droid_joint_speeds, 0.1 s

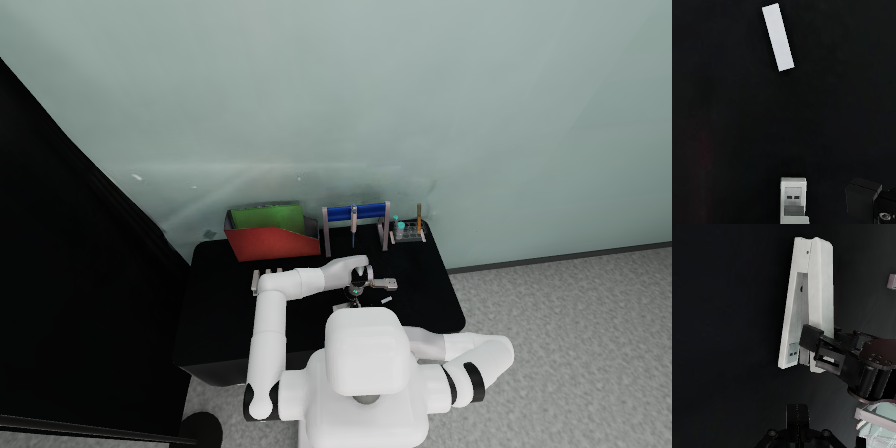R joints 30 48 -82 -126 -41 65 27, 348 -87 63, 71 17 -69, 67 16 73, 0. L joints -85 3 110 -72 -49 68 -39, 387 -28 49, -1 9 -100, -100 -6 0, 20. Camera -119 52 1247, 62 -3 -79, -7 -100 -2

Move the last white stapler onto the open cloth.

[0.01, 0.01, 0.00, -0.01, 0.00, 0.00, 0.00, 1.00, -0.14, -0.06, 0.25, 0.00, -0.58, -0.16, 0.33, 1.00]
